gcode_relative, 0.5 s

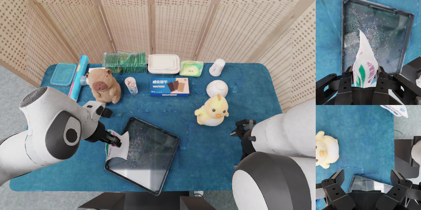R 319 -261 299, -4 -1 -100, -100 4 4, 85. L 338 156 157, -19 -33 -92, -25 -89 37, 35. Camera 276 -25 765, 36 2 -93, 5 -100 0

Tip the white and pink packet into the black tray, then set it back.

T2 G91 G1 X16.3 Y29.5 Z0.5 A25.2 B-1.5 C-13.8 S0.0
